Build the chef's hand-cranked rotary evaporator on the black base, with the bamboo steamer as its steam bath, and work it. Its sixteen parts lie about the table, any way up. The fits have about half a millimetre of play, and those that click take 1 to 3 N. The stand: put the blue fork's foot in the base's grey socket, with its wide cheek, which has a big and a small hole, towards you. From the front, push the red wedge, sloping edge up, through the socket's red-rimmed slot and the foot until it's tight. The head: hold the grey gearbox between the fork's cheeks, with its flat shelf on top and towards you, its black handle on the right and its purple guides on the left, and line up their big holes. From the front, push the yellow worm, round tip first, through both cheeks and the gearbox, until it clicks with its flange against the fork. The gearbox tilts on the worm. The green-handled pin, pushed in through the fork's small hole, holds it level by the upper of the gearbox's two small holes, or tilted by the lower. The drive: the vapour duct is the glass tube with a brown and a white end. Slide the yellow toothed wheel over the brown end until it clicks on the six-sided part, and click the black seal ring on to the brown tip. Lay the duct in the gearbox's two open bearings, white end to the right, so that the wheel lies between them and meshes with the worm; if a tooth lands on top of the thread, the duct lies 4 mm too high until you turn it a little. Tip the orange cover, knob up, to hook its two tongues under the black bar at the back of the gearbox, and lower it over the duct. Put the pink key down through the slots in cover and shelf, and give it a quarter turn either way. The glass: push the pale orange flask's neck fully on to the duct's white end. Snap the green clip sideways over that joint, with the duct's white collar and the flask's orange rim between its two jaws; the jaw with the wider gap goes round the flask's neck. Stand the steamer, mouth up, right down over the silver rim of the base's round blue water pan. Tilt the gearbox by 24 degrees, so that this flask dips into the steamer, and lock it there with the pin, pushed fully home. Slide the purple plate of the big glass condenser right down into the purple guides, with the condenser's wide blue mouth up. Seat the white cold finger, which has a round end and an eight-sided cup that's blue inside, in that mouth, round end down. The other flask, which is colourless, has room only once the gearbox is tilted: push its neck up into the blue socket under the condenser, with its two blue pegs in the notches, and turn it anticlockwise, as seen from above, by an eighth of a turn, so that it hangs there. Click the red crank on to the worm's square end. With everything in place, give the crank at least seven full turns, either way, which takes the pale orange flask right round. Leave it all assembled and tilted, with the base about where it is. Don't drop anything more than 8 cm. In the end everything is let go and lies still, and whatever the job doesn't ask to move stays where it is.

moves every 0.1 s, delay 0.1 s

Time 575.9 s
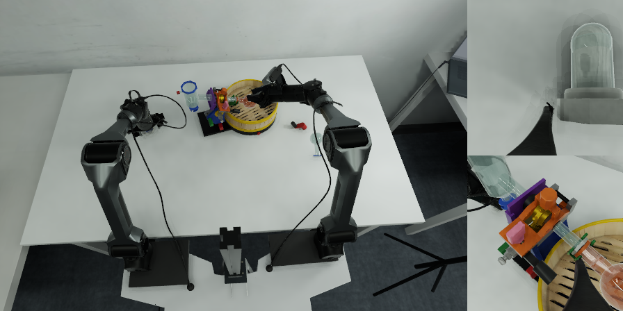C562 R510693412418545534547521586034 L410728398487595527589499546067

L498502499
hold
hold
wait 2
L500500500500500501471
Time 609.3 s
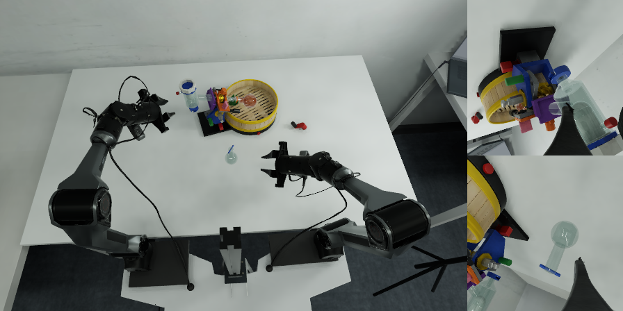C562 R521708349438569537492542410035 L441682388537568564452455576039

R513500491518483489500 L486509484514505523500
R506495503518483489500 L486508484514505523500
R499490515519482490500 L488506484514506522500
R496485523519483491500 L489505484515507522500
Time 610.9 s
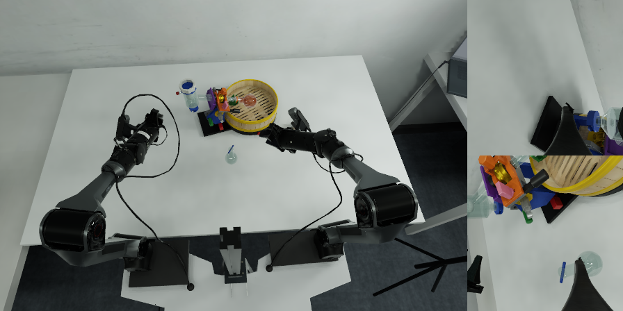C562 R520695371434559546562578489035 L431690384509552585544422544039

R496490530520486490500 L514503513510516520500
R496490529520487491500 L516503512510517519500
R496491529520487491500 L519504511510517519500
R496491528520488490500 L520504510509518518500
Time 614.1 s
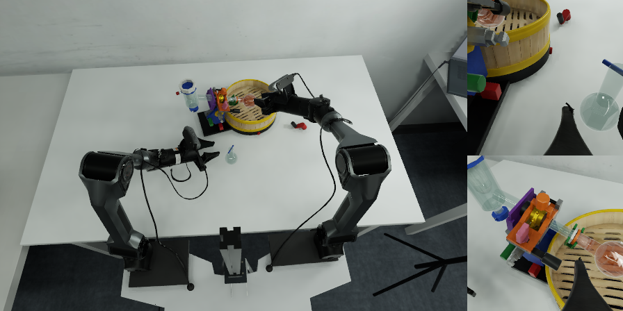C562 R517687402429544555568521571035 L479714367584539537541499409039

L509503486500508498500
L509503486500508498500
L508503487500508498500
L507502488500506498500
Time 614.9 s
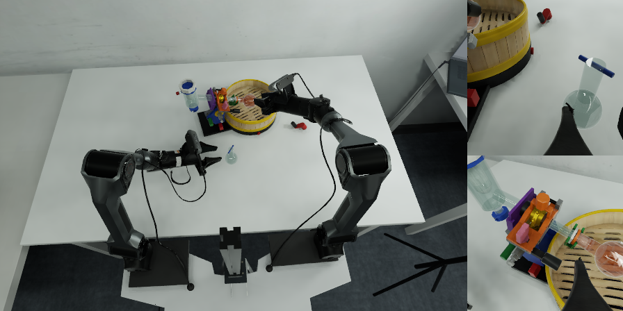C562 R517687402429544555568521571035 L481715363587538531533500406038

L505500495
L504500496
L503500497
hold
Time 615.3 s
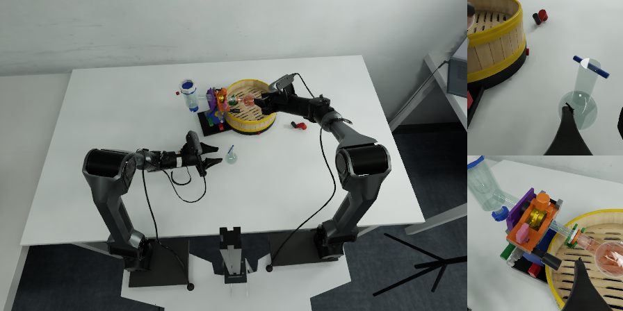C562 R517687402429544555568521571035 L482715362589537528531499405038

hold
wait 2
L508503503500500501500
L515507506
L518508508
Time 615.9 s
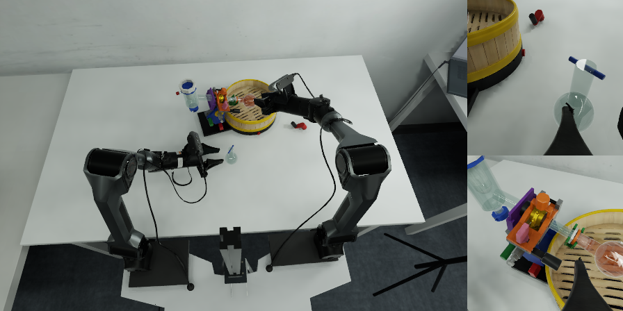C562 R517687402429544555568521571035 L484715362589537527529499404038

L515508511
L512506511501498502500
L509505510502498502500
L508504509502498501500
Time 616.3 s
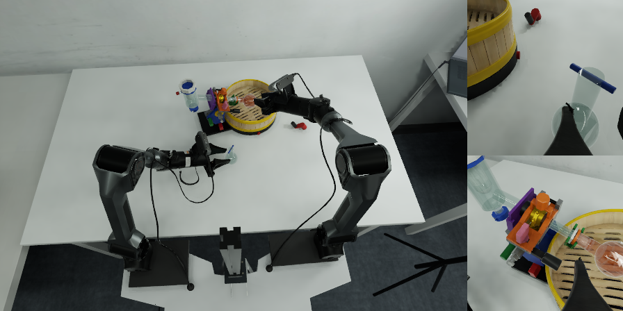C562 R517687402429544555568521571035 L490718363589537526528499404038

L507504508
L504503508
L504502508
L505503508
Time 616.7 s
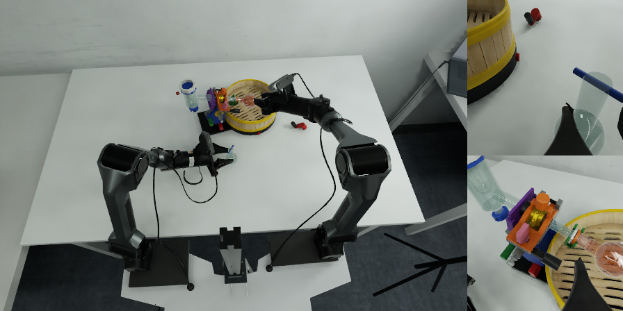C562 R517687402429544555568521571035 L492719364589537526528499404038

L505502507
L502502507
L500501506
L499500506
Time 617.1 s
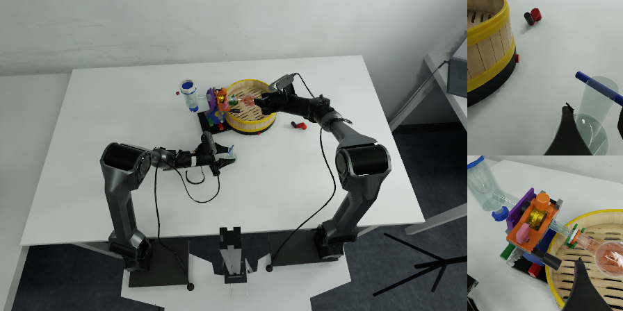C562 R517687402429544555568521571035 L493720364589537526528499404038

L499500506
L499500506
L499500505
L499500503
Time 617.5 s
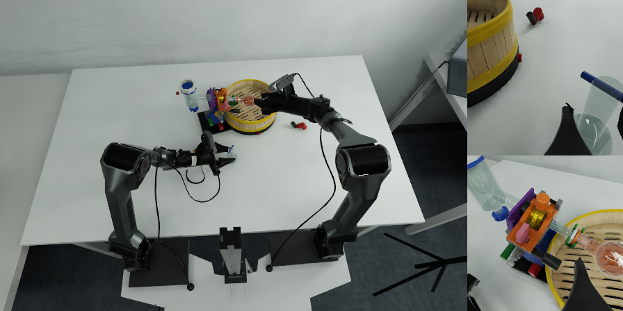C562 R517687402429544555568521571035 L493720365589537527530500404038

hold
hold
hold
L500500500500500500469
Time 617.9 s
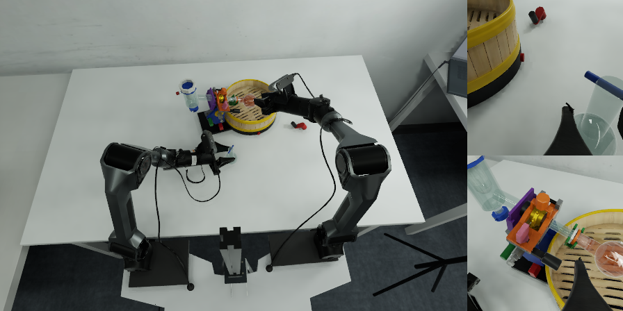C562 R517687402429544555568521571035 L493720366588537528530500405038

L500500500500500500469
L500500500500500500483
L500500500500500500489
L500500500500500500489
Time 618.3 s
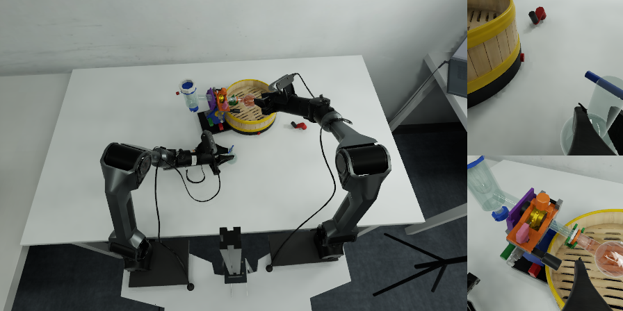C562 R517687402429544555568521571035 L493720366588537528530500405020

L500500500500500500489
L500496500
L500492500
L500482500
L501473499
L502475499
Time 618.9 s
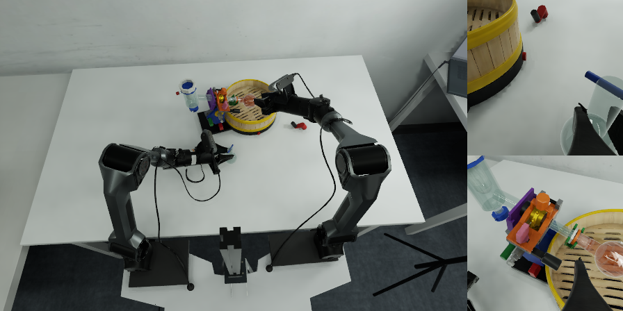C562 R517687402429544555568521571035 L492718366587539529531500405020

L502482499
L502490498
L502493498
L502493499
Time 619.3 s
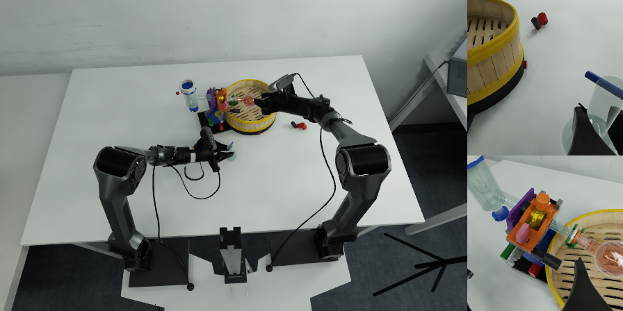C562 R517687402429544555568521571035 L492715366588539528531500405020

L502492499
L502493499
L502495499
L501497499
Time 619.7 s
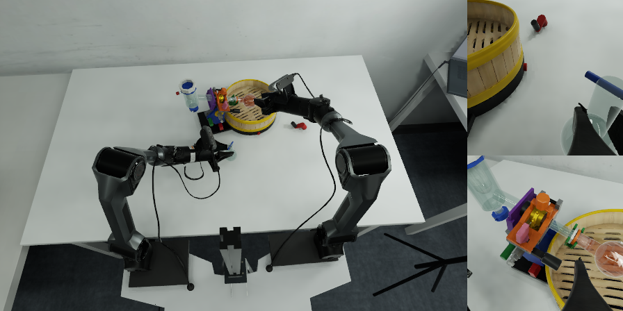C562 R517687402429544555568521571035 L492714366588539528531500405020

L501498499
L501498499
hold
hold
hold
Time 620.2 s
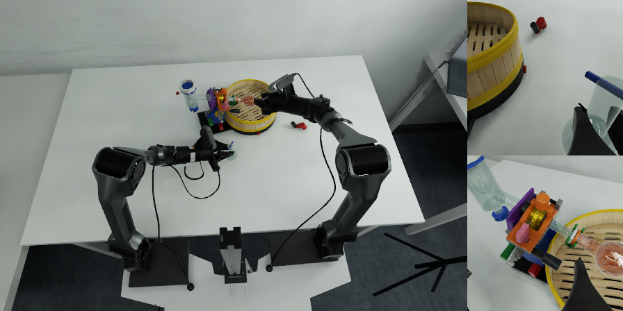C562 R517687402429544555568521571035 L493713366588538528530500405020

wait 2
L489499507499497499490
L477498513499494498490
L466498518498491496490
L458499521497488496490
L456501519497488496490
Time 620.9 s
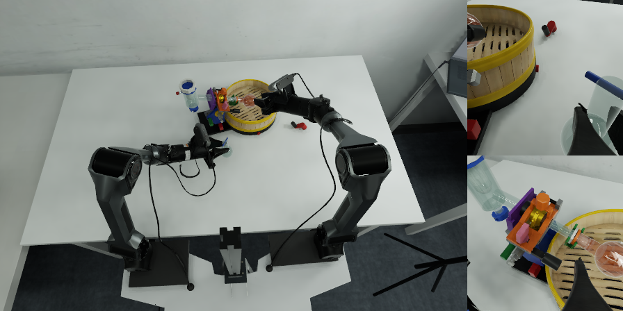C562 R517687402429544555568521571035 L485712371587535534537498407020

L455500516497488496490
L454500514497488496490
L454499513497488496490
L455500513497489496490
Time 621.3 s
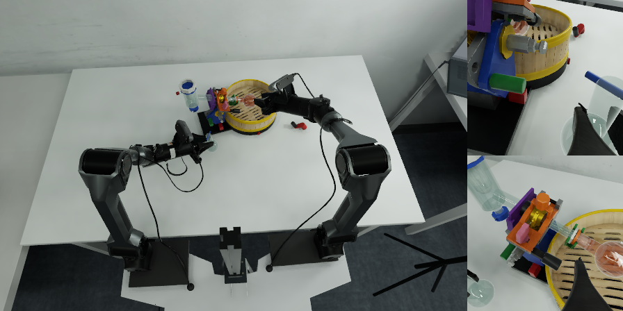C562 R517687402429544555568521571035 L472711375584532544548495412020

L455500513497490496490
L456500512497490496490
L463504520499495498490
L470508528500499501490
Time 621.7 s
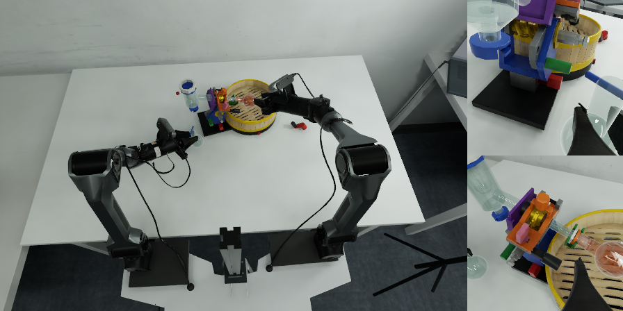C562 R517687402429544555568521571035 L457709381580528553557492419020

L475511534501502503490
L478514536500503505490
L480517537500504506490
L483518534500504507490
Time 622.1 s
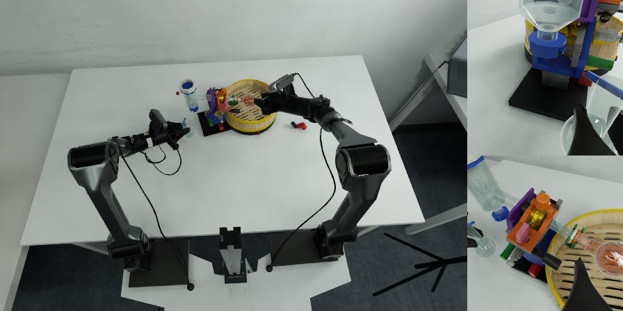C562 R517687402429544555568521571035 L451711391581530551554496416020

L497515529499502505490
L509512523498500504490
L514509518498499502490
L512508511
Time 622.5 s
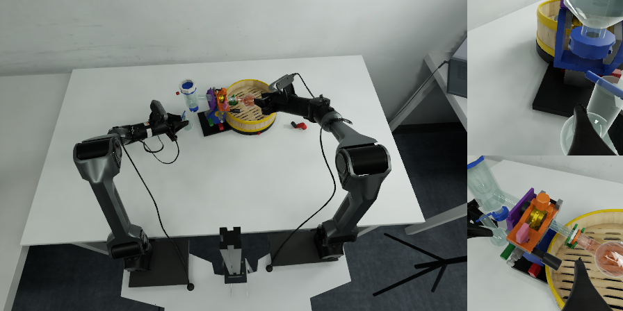C562 R517687402429544555568521571035 L450713400581533548551499414020

L509507510
L507506511498497501490
L508505512499496501490
L507505510499496500490
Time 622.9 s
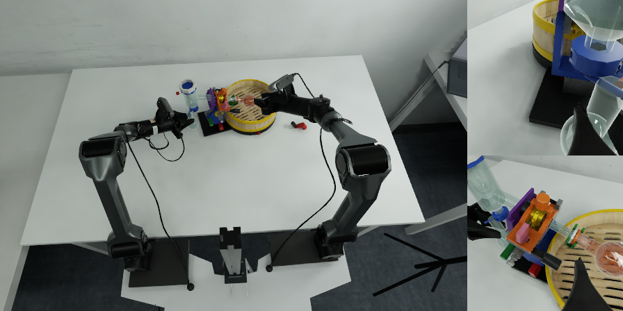C562 R517687402429544555568521571035 L455714402582534546549500413020

L503505508499497500490
L502505508499497500490
L502505509499497501490
L504505509498497501490
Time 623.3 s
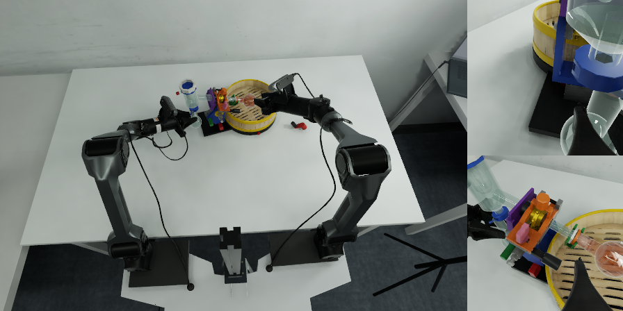C562 R517687402429544555568521571035 L458714404582534547550500413020

L504505509498497500490
L502505508498497500490
L499505506499497500490
L497506505499497501490
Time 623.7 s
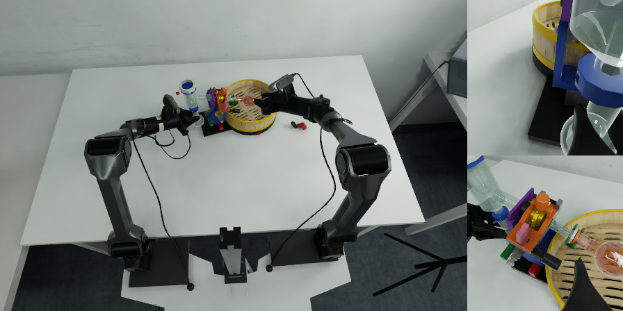C562 R517687402429544555568521571035 L459713405582534546550499413020

L497506505499497501490
L497505505499497500490
L497505505499497500490
L497504504
L498503503
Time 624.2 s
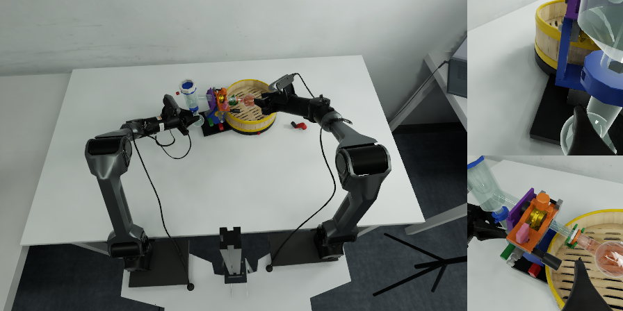C562 R517687402429544555568521571035 L459715406581534548551498414020

L499502501
hold
hold
hold
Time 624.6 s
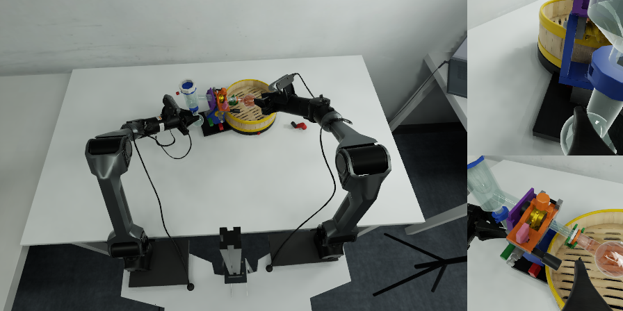C562 R517687402429544555568521571035 L459715406580534548552498415020

L500498500
L500497499501500501490
L500496499
L500494500
L500492499
L500491499
L500492499
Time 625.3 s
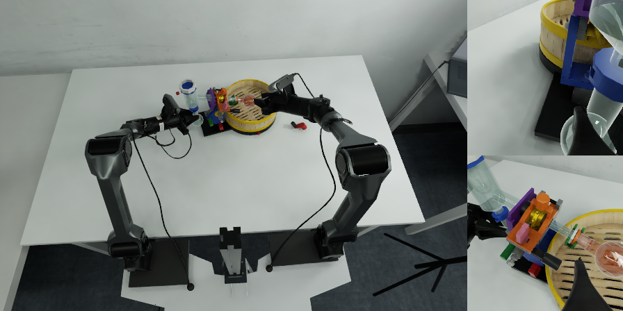C562 R517687402429544555568521571035 L458714406580535549553499415020

L500494499
L500496498
L500496499
L500496499
L500497499
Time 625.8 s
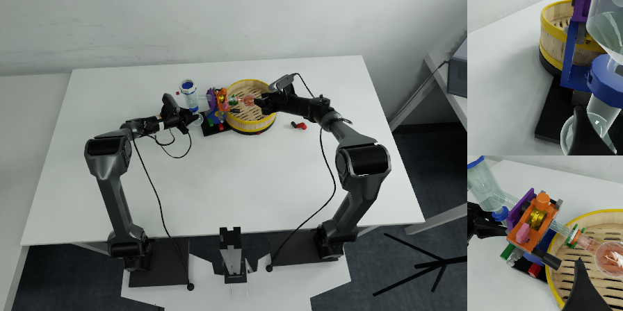C562 R517687402429544555568521571035 L458713406580535549552499415020

L499498499
L499498500
hold
hold
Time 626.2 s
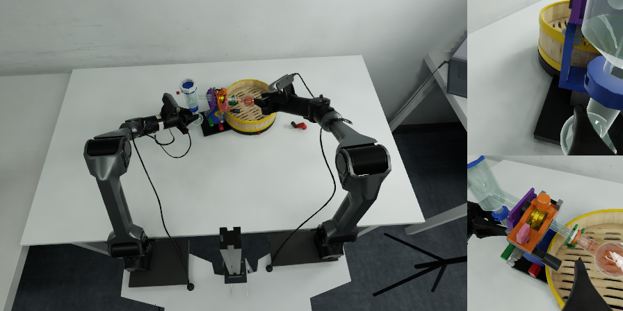C562 R517687402429544555568521571035 L459713406580535549552499415020

hold
L500499500499499501490
L501498500
L501498500
L500498499
L500499499
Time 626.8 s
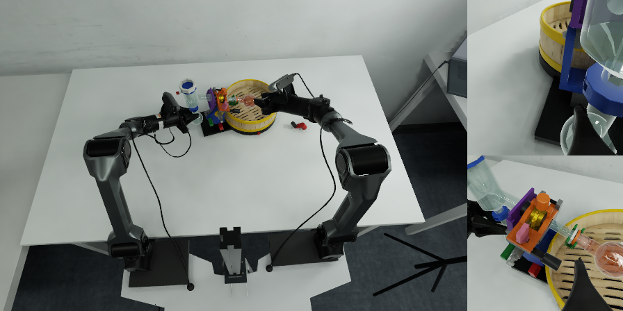C562 R517687402429544555568521571035 L458711406580535549553500415020

L500499499
hold
L501500499
hold
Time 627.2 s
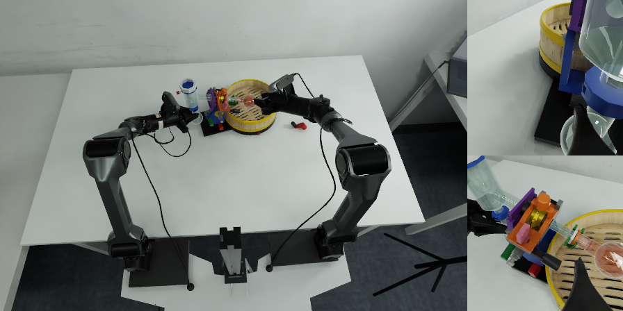C562 R517687402429544555568521571035 L458711406580536549553499415020

hold
hold
L500501500
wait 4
L500501500499496501490
L500502500499491502490
L500501501499488501490
L499501501500486500490
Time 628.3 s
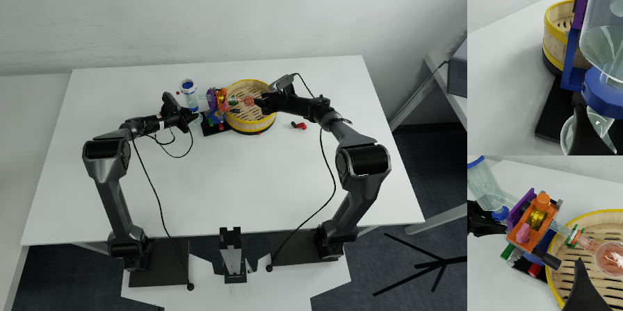C562 R517687402429544555568521571035 L458711406575538554559499419020

L499500501501486500490
L499500501501486500490
L499500502501486500490
L499500501500486500490
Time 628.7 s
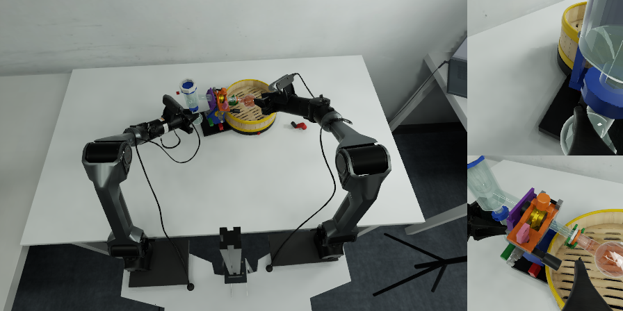C562 R517687402429544555568521571035 L458711406567538564569499428020

L500501501500486500490
L500501501500486500490
L499501501501486500490
L499501501501486500490
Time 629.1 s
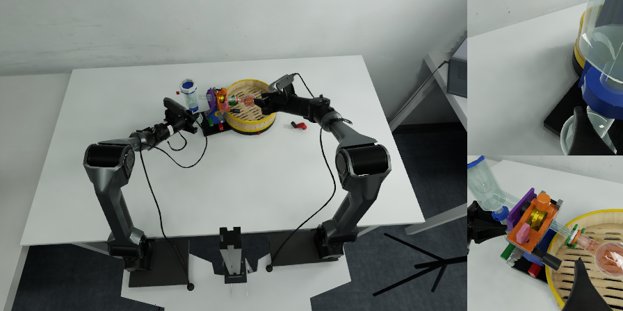C562 R517687402429544555568521571035 L458711406556538574580499440020

L499500501500487500490
L499500501500487500490
L500500501500487500490
L499500501501486500490
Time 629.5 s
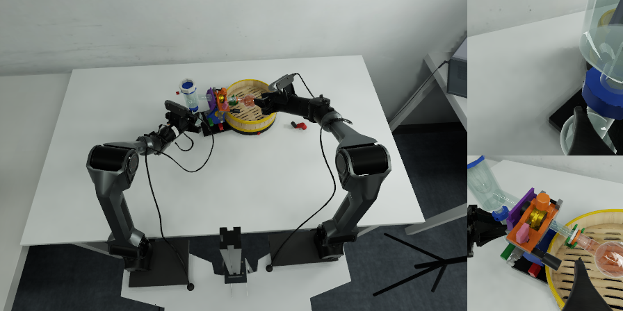C562 R517687402429544555568521571035 L458711406542538582589499455020

L499500501501486500490
L499500500501486500490
L499500500501486500490
L499499500501486500490
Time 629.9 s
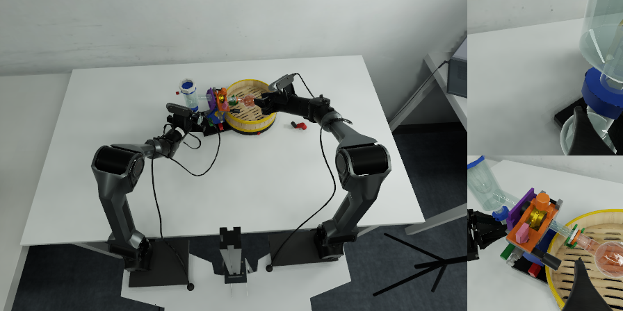C562 R517687402429544555568521571035 L458711407529538588595498470020

L499499500501491501490
L499499501501496501490
hold
hold
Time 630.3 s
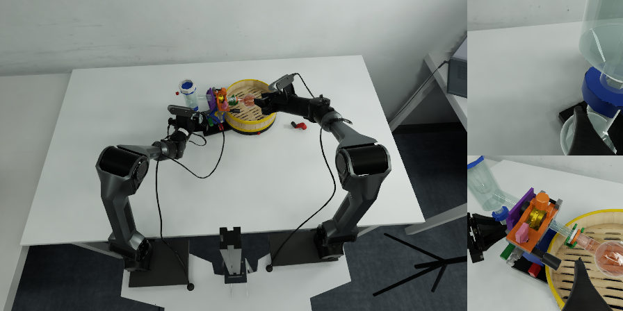C562 R517687402429544555568521571035 L457712406522538590597499477020

hold
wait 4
L500499501501500500515
L500499501501500500515
L500500501500500500511
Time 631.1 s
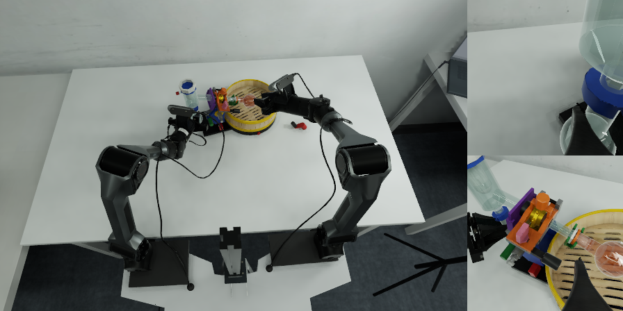C562 R517687402429544555568521571035 L457711407522537590597499477027

L500503499
L500504498
L500505498
L498504493
L497503489
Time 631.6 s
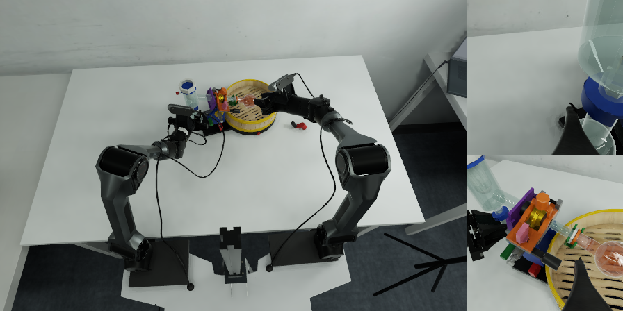C562 R517687402429544555568521571035 L458710407522536591597499477033

L496501485
L496499484
L497497486
L498497488
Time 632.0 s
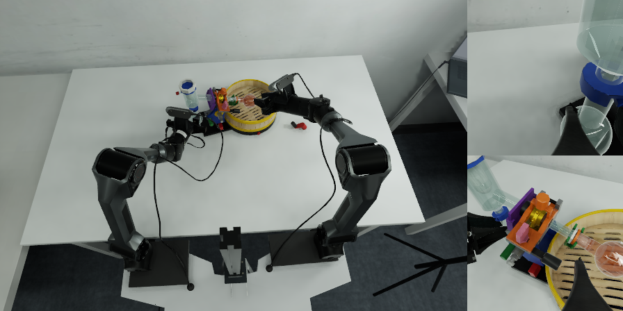C562 R517687402429544555568521571035 L456710403521538590597499477033

L499497489
L499497489
L500497489
L501498490
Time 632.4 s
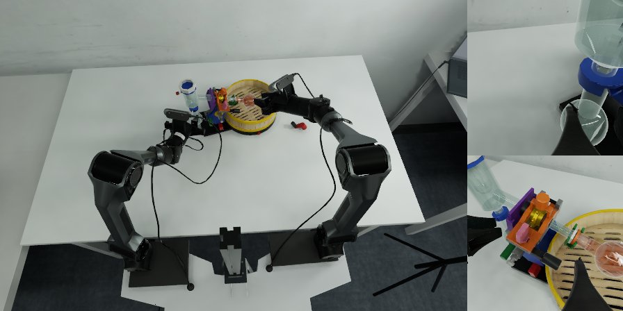C562 R517687402429544555568521571035 L455709400522538590597499477033

L501499493
L501500495
L501500497
L501500497
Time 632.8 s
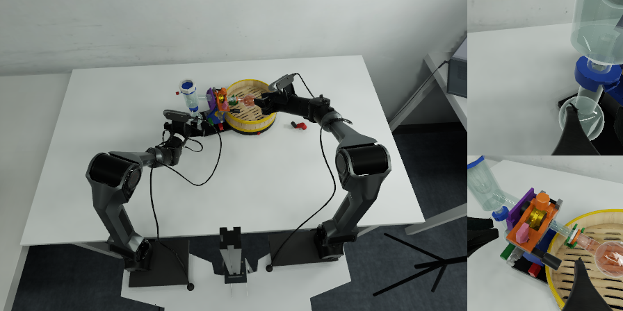C562 R517687402429544555568521571035 L455708399522538590597499477033

L501501497
L501500498
hold
hold
hold
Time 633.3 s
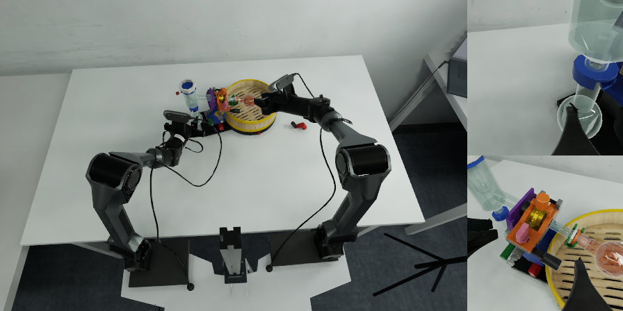C562 R517687402429544555568521571035 L456708399522538590597499477033

hold
L502499489500499499467
L504498478501499498467
L507500467501498497481
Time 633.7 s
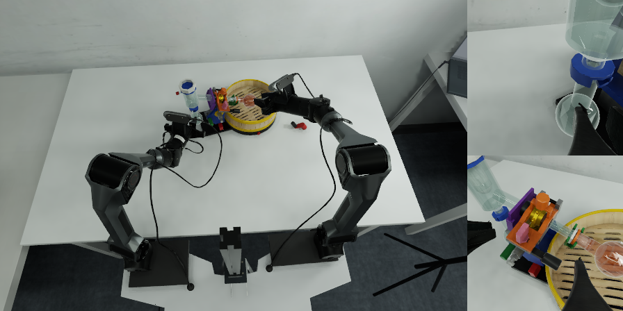C562 R517687402429544555568521571035 L456708395522537590597498477000

L509502462501497497500
L510502464501496497500
L517509473501494497500
L524515482502493498500
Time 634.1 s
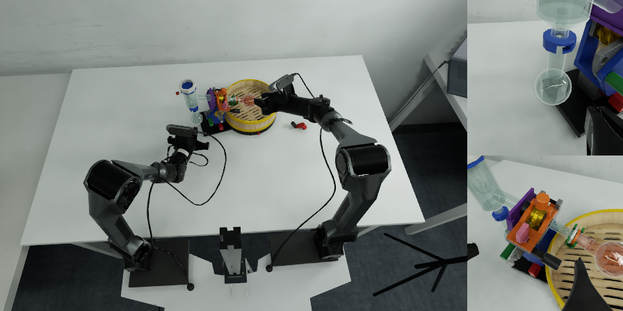C562 R517687402429544555568521571035 L461708384520535591598495480000

L526519487502493499500
L528523495501493501500
L531523503501492501500
L527519506501494501500
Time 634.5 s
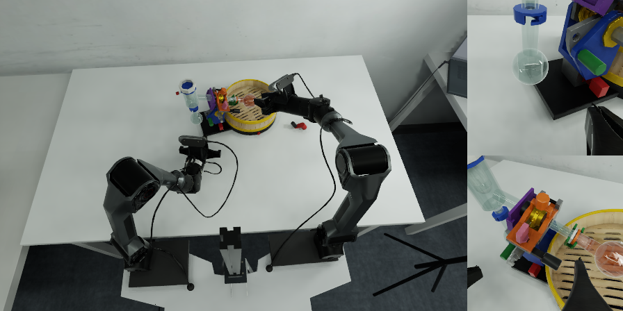C562 R517687402429544555568521571035 L470714381514534593599495486000

L523517509501495502500
L520515512500496502500
L519513513
L516512511
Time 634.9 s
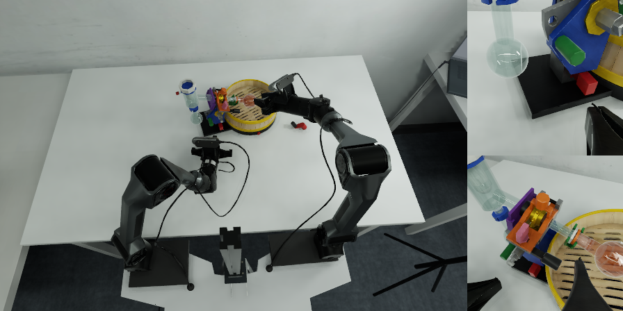C562 R517687402429544555568521571035 L478719384508533594600497492000

L513512509
L512511507
L511510506499499501500
L508509504
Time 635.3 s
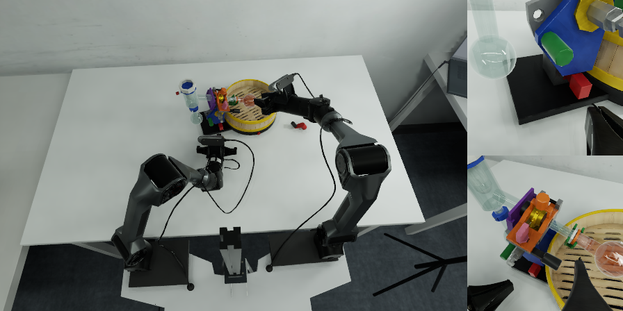C562 R517687402429544555568521571035 L481721387507532594600498493000

L507509503
L507509503
L509509504
L509508504
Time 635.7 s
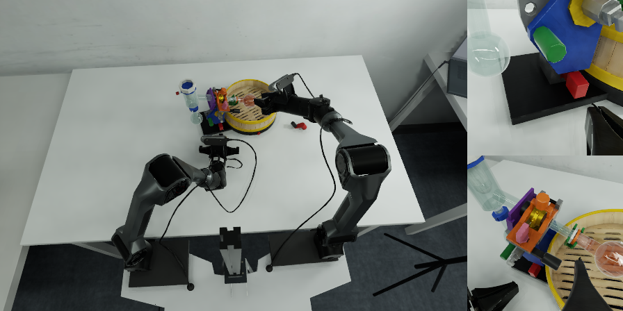C562 R517687402429544555568521571035 L483723388506532595600498495000

L507507503
L505506502
L504506501
L503506500
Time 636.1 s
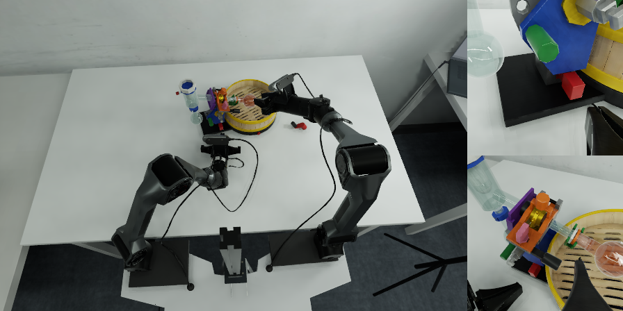C562 R517687402429544555568521571035 L483723389505532595600499495000

L503506500
L503505500
L502503500
hold
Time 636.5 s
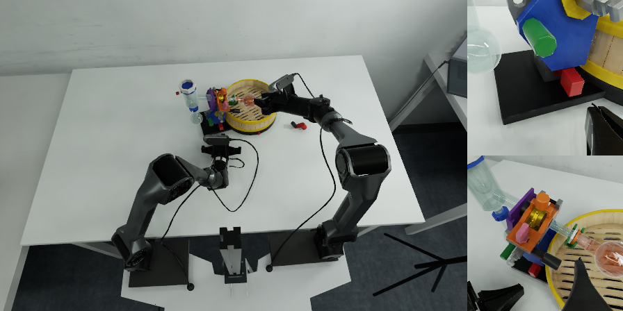C562 R517687402429544555568521571035 L484725389506533594600499494000

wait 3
L498500506
L496500512
L496500511
L495499513
